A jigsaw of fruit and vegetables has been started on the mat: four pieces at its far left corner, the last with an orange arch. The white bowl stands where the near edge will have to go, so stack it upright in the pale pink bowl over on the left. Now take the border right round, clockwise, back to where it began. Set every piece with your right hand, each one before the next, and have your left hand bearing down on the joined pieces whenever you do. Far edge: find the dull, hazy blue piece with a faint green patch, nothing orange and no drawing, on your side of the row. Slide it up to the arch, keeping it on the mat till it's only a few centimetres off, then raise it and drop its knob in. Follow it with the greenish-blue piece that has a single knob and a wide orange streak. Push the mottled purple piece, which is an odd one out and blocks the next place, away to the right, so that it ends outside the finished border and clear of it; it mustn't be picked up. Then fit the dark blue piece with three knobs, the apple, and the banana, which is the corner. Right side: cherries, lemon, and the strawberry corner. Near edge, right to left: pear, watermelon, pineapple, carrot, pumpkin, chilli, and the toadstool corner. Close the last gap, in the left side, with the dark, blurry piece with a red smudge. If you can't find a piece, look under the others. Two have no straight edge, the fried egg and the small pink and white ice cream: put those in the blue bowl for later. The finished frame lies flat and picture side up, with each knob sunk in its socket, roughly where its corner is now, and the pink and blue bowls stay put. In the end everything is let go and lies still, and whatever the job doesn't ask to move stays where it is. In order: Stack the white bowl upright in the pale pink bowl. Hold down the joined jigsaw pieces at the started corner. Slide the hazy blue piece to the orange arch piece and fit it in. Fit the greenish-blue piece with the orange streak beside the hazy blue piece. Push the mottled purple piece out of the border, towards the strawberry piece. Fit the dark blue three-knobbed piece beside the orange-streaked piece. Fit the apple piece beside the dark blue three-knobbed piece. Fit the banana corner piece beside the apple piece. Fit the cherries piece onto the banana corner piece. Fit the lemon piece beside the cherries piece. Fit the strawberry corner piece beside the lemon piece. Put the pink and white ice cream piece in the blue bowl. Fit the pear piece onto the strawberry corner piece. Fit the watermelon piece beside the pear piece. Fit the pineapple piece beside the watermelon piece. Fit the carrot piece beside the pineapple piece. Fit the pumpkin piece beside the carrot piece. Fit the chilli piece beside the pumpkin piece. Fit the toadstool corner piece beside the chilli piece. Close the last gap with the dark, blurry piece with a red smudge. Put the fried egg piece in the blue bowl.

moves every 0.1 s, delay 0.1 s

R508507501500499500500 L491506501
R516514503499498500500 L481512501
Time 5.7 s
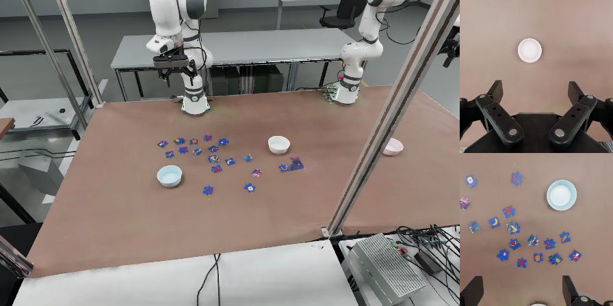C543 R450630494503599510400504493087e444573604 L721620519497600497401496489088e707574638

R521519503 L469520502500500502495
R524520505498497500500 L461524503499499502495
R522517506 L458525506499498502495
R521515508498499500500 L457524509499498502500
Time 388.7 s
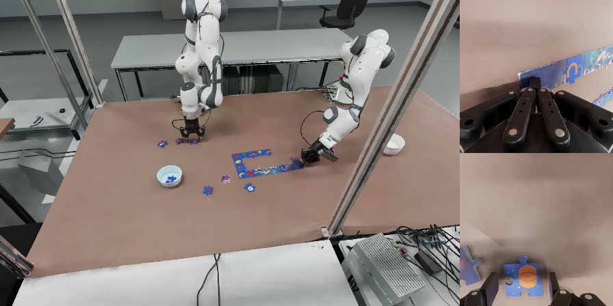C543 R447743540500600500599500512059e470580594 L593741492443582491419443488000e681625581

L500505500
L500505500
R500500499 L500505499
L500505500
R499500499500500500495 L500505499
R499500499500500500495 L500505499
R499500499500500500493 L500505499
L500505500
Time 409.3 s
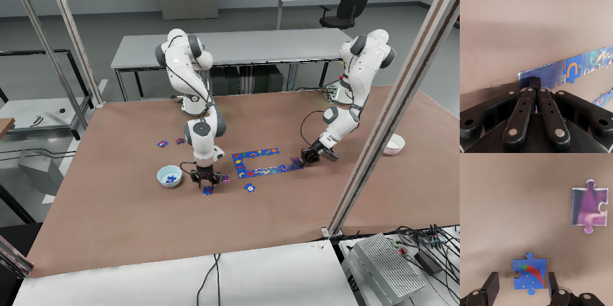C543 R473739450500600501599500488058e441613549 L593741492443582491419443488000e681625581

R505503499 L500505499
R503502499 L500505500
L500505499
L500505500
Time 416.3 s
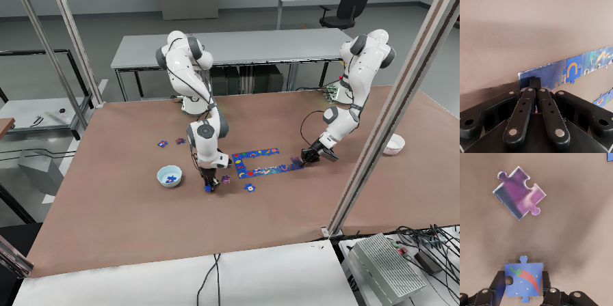C543 R476741452500600503556502417044e442615548 L593741492443582491419443488000e681625581

R499484496497565501490 L500505499
R499484495497565501490 L500505499
R498485495496565501490 L500505499
R499485494496565500490 L500505500
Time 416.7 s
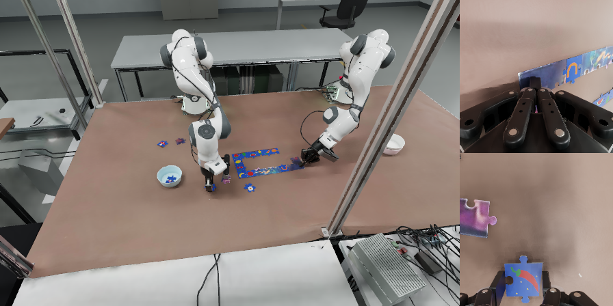C543 R476741453499600504490504401044e447614548 L593741492443582491419443488000e681625581

R499485494496566500490e515487509 L500505500
R499484494496566500490 L500505500
R498484494496560500490 L500505499
R498484493495554500490 L500505499
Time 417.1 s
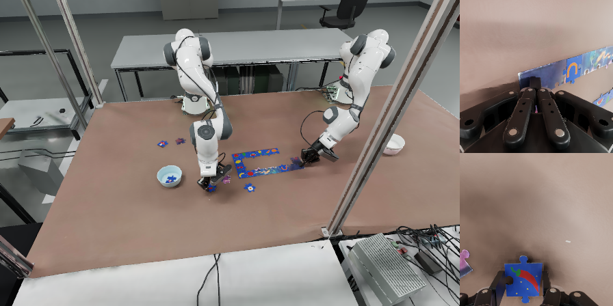C543 R477742453499600504429503430044e451613549 L593741492443582491419443488000e681625581

R511482502495541500490 L500505500
R523481511495532500490 L500505500
R527480516496522500490 L500505500
R531480521496520499490 L500505499
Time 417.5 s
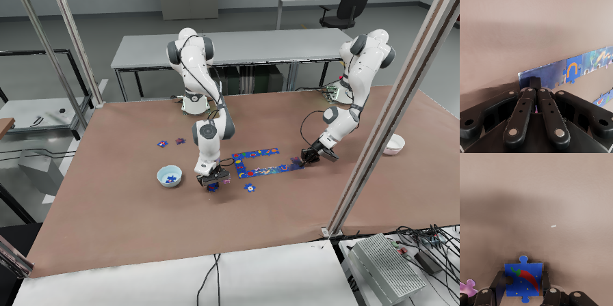C543 R481742455499600504406500466044e455612550 L593741492443582491419443488000e681625581

R531480523496520499490 L500505500
R526481520495518499490 L500505499
R526482521495519499490 L500505499
R528482522495520499490 L500505499
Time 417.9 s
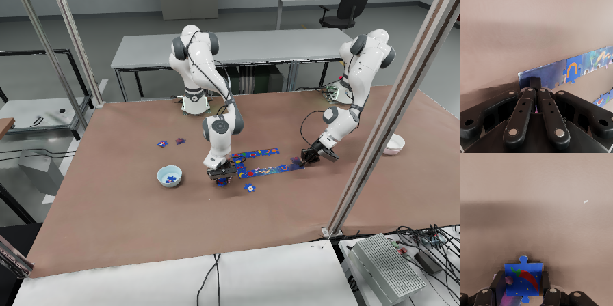C543 R490741461499600504402500482044e460609553 L593741492443582491419443488000e681625581

R525482519496518499490 L500505499
R527482520496519499490 L500505500
R529482521495520499490 L500505499
R526483518495518498490 L500505499
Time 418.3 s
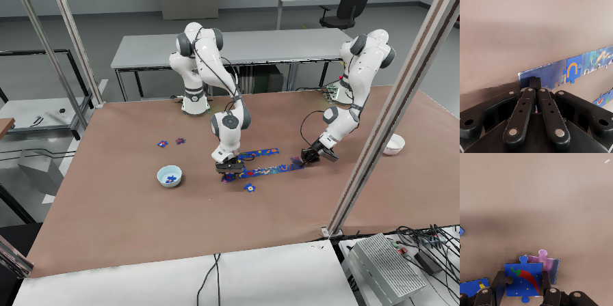C543 R501741470498600504400498502044e466606557 L593741492443582491419443488000e681625581

R528483520495519498490 L500505500
R529482520495520498490 L500505500
R525482517496518498490 L500505499
R527482518496519498490 L500505499
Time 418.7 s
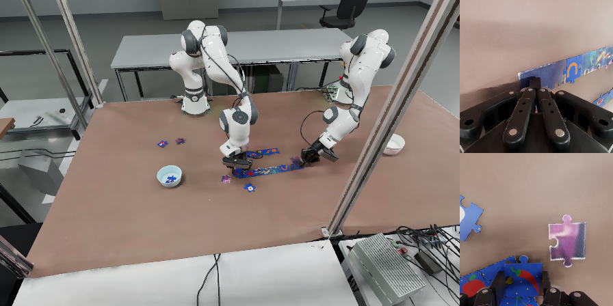C543 R512741477498600504402497520044e471604561 L593741492443582491419443488000e681625581

R529482519495520498490 L500505499
R526482516495519498490 L500505499
R528482518495519498490 L500505500
R530482519496520498490 L500505499
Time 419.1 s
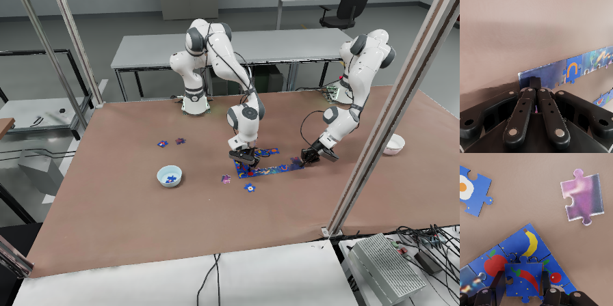C543 R522741485498600504407496538044e476602565 L593741492443582491419443488000e681625581

R526482516496518498490e508485520 L500505500
R528482517495519497490e508486520 L500505499
R530482518495520497490 L500505499
R527483516496518497490 L500505500
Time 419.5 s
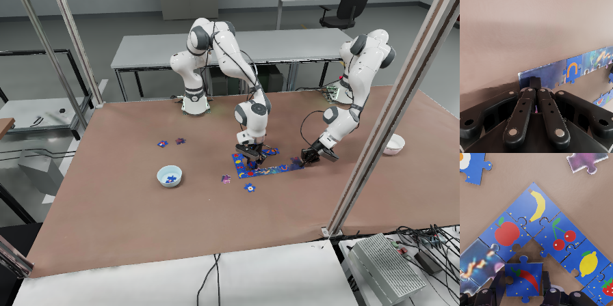C543 R531741492497600504416496554044e480602568 L593741492443582491419443488000e681625581

R530483519496519497490 L500505499
R532483519496520497490 L500505500
R529483516496518497490 L500505499
R530482517496519497490 L500505499
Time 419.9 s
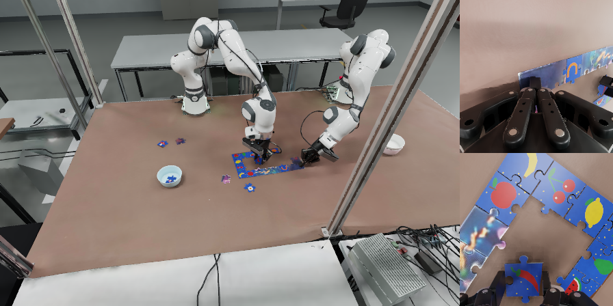C543 R541741500497600504427495568044e484601572 L593741492443582491419443488000e681625581

R532482517496520497490 L500505499
R529482514496519497490 L500505500
R532482514496519497490 L500505499
R534482515496520496490 L500505499
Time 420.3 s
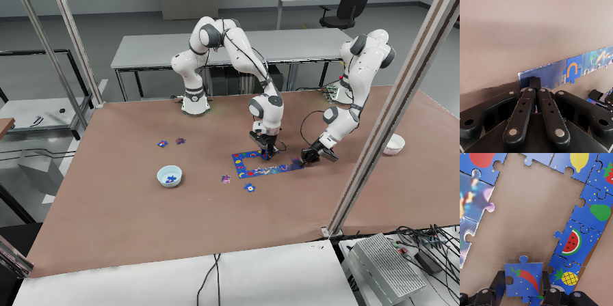C543 R551741508497600503441495580044e489601576 L593741492443582491419443488000e681625581

R532482511496518496490 L500505499
R535482511496519496490 L500505499
R536483510496519496490 L500505499
R535484508497518496490 L500505500
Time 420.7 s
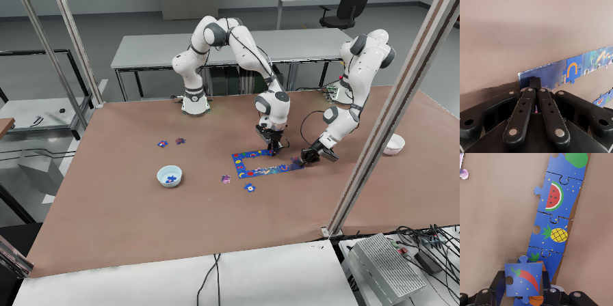C543 R558741515497600503454496589044e492602580 L593741492443582491419443488000e681625581

R532487506497516497490 L500505499
R528489502497514497490 L500505500
R524492499498512497490 L500505499
R520493496498510497490 L500505499
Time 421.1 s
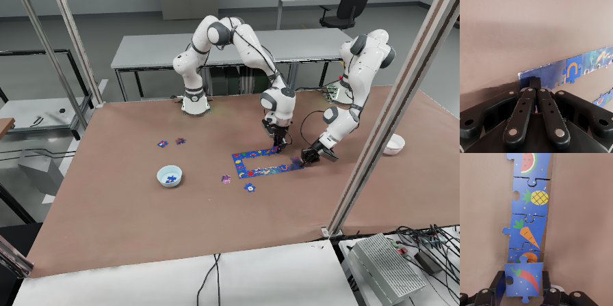C543 R567740522498600502470498595044e496602584 L593741492443582491419443488000e681625581

R517492493498508497490 L500505500
R515493492498506497490 L500505499
R514493492498506497490 L500505499
R514494492498505497490 L500505500
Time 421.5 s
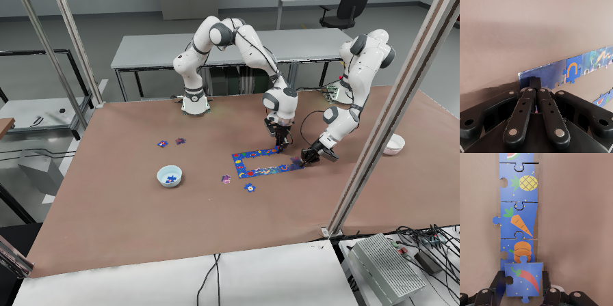C543 R570741524498600502476498597044e498603585 L593741492443582491419443488000e681625581

R515494492498505497490 L500505499
R515494492498505497490 L500505500
R514493491498504497490 L500505500
R512491490498503497490 L500505500
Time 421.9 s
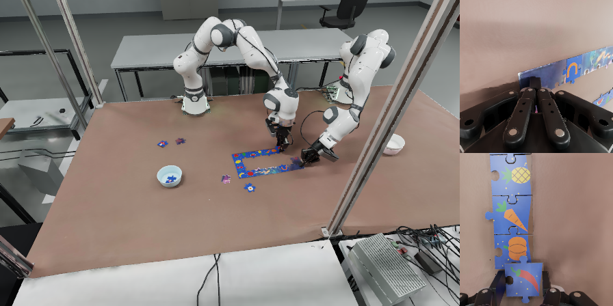C543 R571742526498600502479497598044e499604585 L593741492443582491419443488000e681625581

R510489488498503497490 L500505499
R509490489498502497490 L500505500
R509490489498502497490 L500505500
R508491491498501498490 L500505500
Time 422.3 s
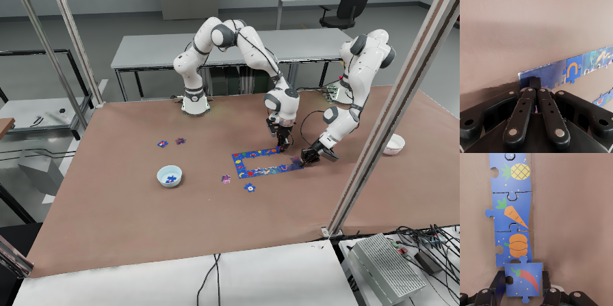C543 R573742525498600502481498598044e499605586 L593741492443582491419443488000e681625581

R506494494 L500505499
R503497497 L500505500
L500505500
L500505499
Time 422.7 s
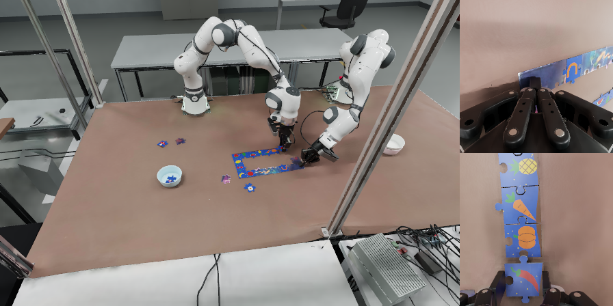C543 R575740523500600500482500598044e500605587 L593741492443582491419443488000e681625581

R498501499 L500505499
L500505499
L500505500
L500505500
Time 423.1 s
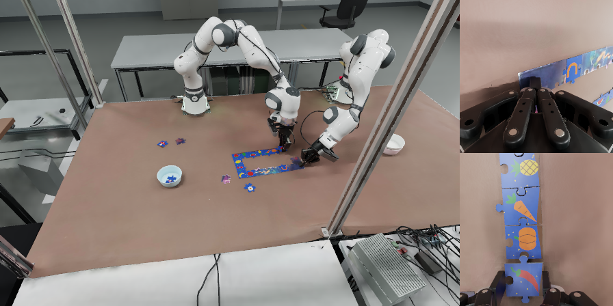C543 R574740523500600500482500598044e500605587 L593741492443582491419443488000e681625581

L500505499
R500501500 L500505500
R500503500 L500505499
R500505500 L500505499
R500507500 L500505499
R500506500 L500505499
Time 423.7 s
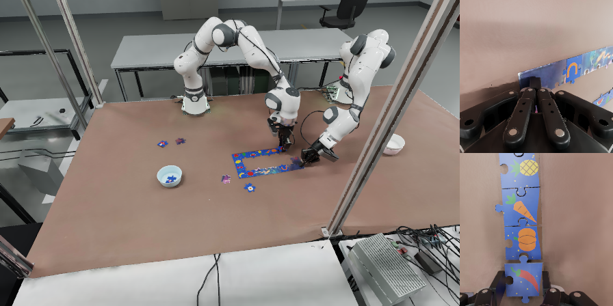C543 R574741523499600500481500598044e500605587 L593741492443582491419443488000e681625581

R501504499 L500505499
R502502499 L500505500
R503501498 L500505500
R503501498 L500505499
